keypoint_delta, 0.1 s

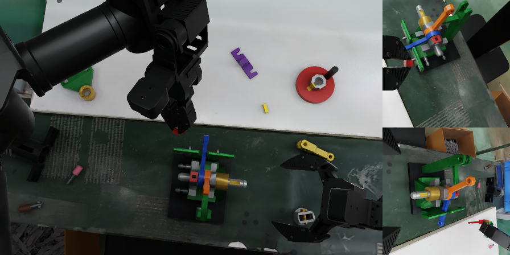R 166 780 11, -69 71 13, 19 0 98, 108. L -25 742 148, 4 92 -40, -85 24 46, 11. Camera 893, 0 98 19, 100 0 0

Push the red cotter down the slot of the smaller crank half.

R500500500499500496501500504 L528501493480487478463496490
